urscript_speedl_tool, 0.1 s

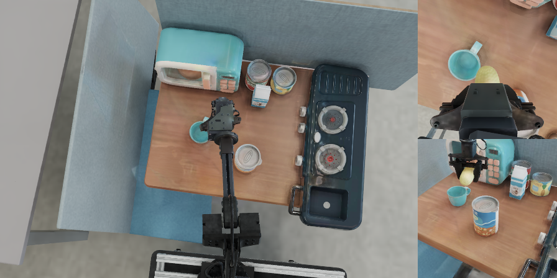R 24 988 243, -4 100 -4, 98 4 21, 31. Camera 1099, 0 98 21, 100 0 0

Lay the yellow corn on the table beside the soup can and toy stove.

speedl(in_tool([-0.023, 0.093, -0.011, 0.02, -0.06, 0.16]), a=5)
rq_move(255)
